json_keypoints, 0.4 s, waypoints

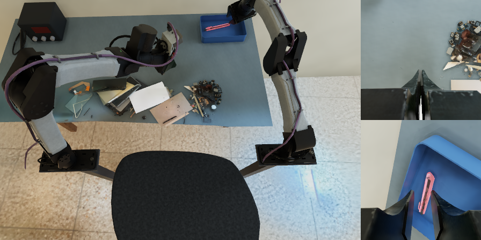R 618 -256 51, 52 -1 -85, -80 -34 -49, 25. L 341 6 103, 43 -72 -54, -86 -51 0, 0. Camera -155 -13 780, 36 0 -93, -3 -100 -1
{"right": {"points": [555.6, -255.4, 153.3, 636.6, -248.8, 62.2, 600.1, -264.0, 39.9]}, "left": {"points": [289.6, 92.1, 167.9, 332.8, 0.6, 102.5, 349.9, 10.9, 102.5]}}

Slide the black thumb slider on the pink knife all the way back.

{"right": {"points": [530.7, -261.1, 212.1, 614.2, -253.9, 123.3, 578.2, -267.9, 99.8]}, "left": {"points": [289.7, 92.0, 167.9, 332.9, 0.5, 102.6, 350.0, 10.8, 102.6]}}
